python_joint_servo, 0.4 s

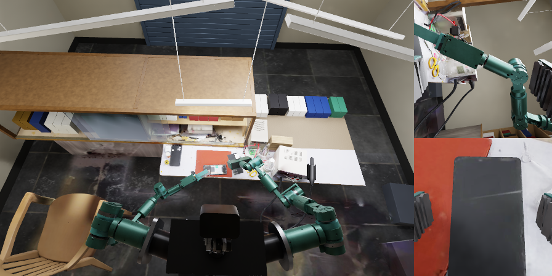R joints -68 85 68 -66 3 53 20, 543 -156 42, 51 16 -84, 30 -95 0, 80. L joints 78 94 -77 -55 -127 41 51, 391 52 175, 49 -86 9, -16 1 99, 79. Camera -82 38 1528, 47 1 -88, 3 -100 1
right.servo_j([-1.188, 1.478, 1.179, -1.160, 0.056, 0.934, 0.342])
right.gripper.move(0.080)
left.servo_j([1.355, 1.645, -1.351, -0.965, -2.222, 0.715, 0.885])
left.gripper.move(0.079)

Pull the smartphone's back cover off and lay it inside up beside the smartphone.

right.servo_j([-1.229, 1.431, 1.161, -1.430, 0.068, 1.149, 0.374])
left.gripper.move(0.080)
